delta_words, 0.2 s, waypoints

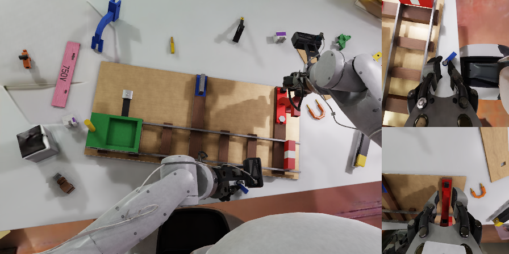R 390 783 320, -2 97 26, 100 4 -6, 30. L 237 833 51, 70 71 4, 7 0 -100, 12. Camera 868, 13 96 24, 99 -14 0

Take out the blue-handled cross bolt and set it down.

R right 0 tipaway 0 open 1 L left 1 up 19 tipaway 0 close 12
